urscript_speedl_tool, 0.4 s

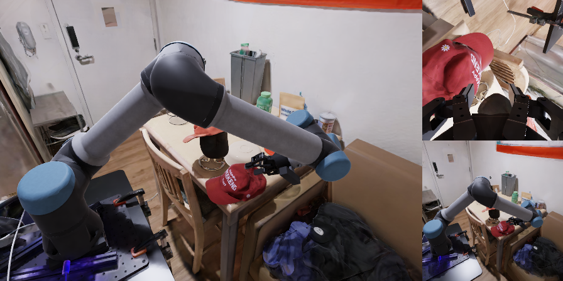R 162 577 653, -72 61 32, -68 -70 -20, 50. Camera 754, 0 56 83, 100 0 0

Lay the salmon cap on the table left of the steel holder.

speedl(in_tool([0.000, -0.004, 0.002, 0.01, 0.01, 0.00]), a=5)
rq_move(106)
